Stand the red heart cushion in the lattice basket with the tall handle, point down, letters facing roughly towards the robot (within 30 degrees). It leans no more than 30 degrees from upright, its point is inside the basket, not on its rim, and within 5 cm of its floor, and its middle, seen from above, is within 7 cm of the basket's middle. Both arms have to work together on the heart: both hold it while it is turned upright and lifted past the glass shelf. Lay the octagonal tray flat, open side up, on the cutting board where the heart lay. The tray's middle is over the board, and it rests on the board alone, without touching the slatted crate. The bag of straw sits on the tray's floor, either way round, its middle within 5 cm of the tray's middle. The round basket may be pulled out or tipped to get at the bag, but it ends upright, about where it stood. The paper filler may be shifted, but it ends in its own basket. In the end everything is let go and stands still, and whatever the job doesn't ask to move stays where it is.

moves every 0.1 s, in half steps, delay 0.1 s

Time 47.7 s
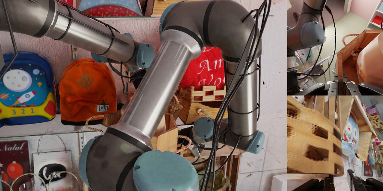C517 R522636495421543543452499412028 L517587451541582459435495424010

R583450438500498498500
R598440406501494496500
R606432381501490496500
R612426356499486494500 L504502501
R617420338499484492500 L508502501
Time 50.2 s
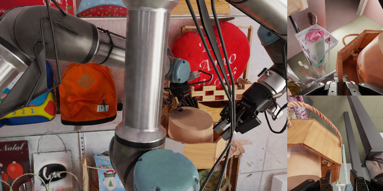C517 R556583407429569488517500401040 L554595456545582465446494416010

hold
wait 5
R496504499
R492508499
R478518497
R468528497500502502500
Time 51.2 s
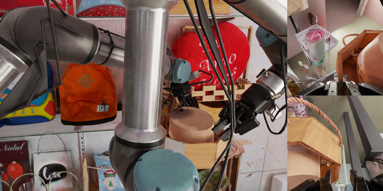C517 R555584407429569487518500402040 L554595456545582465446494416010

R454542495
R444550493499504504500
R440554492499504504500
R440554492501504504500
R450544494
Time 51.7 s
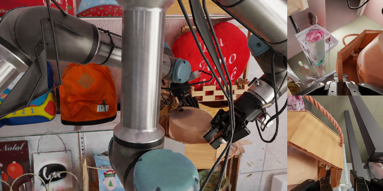C517 R548590406428568488517500401040 L554595456545582465446494416010

R462534496
R474522498500502502460
R484514499500502502460
R492508501500502502460
R496504501
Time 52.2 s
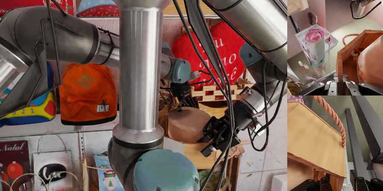C517 R543594405427567489516501401027 L554595456545582465446494416010

R498502500500502500473
R498502500500500500488
R500500500500500500491
R500500500500500500491
R500500498500500500491
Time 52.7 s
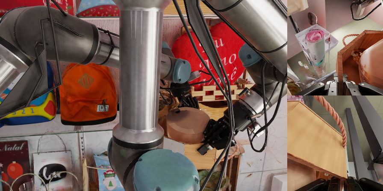C517 R543595405427567490515501401009 L554595456545582465446494416010

L500498500500500500534
L500498502500500500534
L500498502500500500534
L500498502500500498534
R502502500 L495492503500500498523
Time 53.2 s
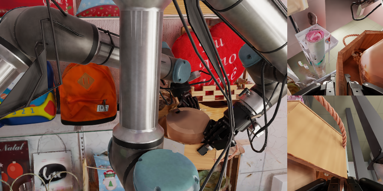C517 R543595405427567489515501401009 L554595456545582465446494416036

R502504500 L493486507500500500508
R502512500 L482470513
R500520500 L473454518
R500530500 L453444513
R500538500 L437438502
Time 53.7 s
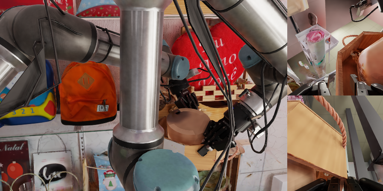C517 R543596405427567490515501401009 L552592458545582465446494416044

R507548505500504500491 L407444475
R515556508500508500491 L383454447
R535570522498518498491 L366462428
R553580533498526498491 L358468414
R575590550499538496491 L377476424
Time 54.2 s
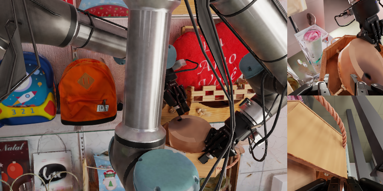C517 R546605406427568493511501401009 L536583452545582465446494416044

R591598563499546496491 L397482435
R605598580499554496491 L430490454
R615596593499560496491 L458494471
R619594604498564498491 L476498484
R622590613500566498491 L489500492
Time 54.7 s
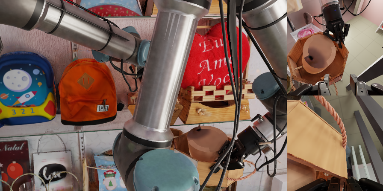C517 R560619417429569511485500401009 L524581444545582465446494416044

R615586618500564498491 L494500497
R608582623502562498491
R590572620502554498491
R575562613503548496491
R554548594503536496491
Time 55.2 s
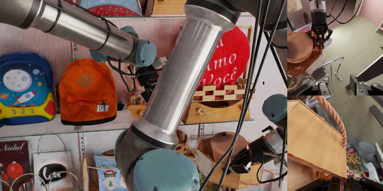C517 R576631435437570533454501411009 L523581444545582465446494416044

R539536573501526496491
R523522548500516498491
R513514530500508500491
R507508517
R504504511
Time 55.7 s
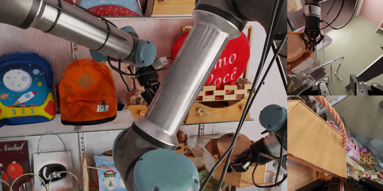C517 R580635443442571540445501417009 L523581444545582465446494416044

R503502507
R501500504
hold
hold
hold
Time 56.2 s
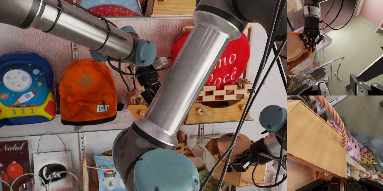C517 R580636444442571540445501417009 L523581444545582465446494416044

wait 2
R498500510
R497502520
R492502549
R490504575
R485504607500500498491
R479504630
R477504642
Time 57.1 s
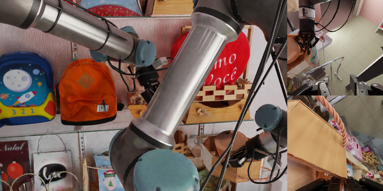C517 R579636454442571540445501417009 L523581444545582465446494416044

R477506646
R478506636500500498491
R480506626
R481506606
R484506589
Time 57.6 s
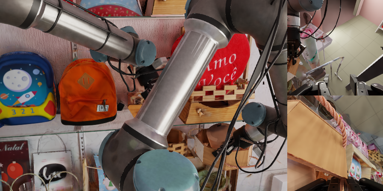C517 R576637475442571540445502417009 L523581444545582465446494416044

R490508565
R492512547
R495514530
R497514518
R498512510
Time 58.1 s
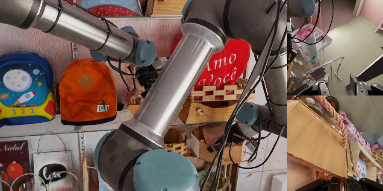C517 R574639483442571540445502417009 L523581444545582465446494416044

R501510504
R502506502
R502504500
hold
hold
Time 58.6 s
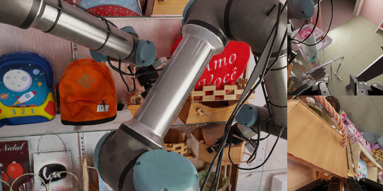C517 R574640484442571540445502417009 L523581444545582465446494416044

hold
R502500500500500498522
R502500498500500500522
R500500498500500500522
R500500498500500500522
R503494494500500500514
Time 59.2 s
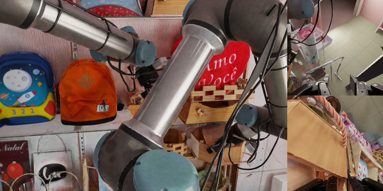C517 R574640484443571540445502417031 L523581444545582465446494416044

R507488493
R521470483
R534452475
R550434453
R563422435
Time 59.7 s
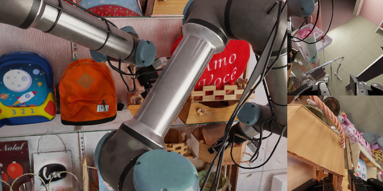C517 R577636481442571540445502417031 L523581444545582465446494416044

R564420417
R560424402
R549438411
R535452423
R521468447
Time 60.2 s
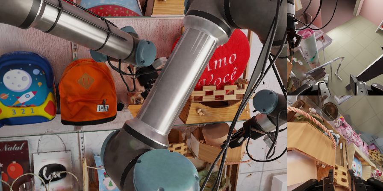C517 R586626469443571540445502417031 L523581444545582465446494416044

R511480467
R505488483
R501494492
R501496496
hold
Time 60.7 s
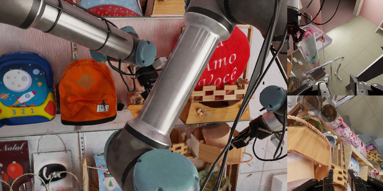C517 R587624465443571540445502417031 L523581444545582465446494416044

hold
hold
hold
hold
hold
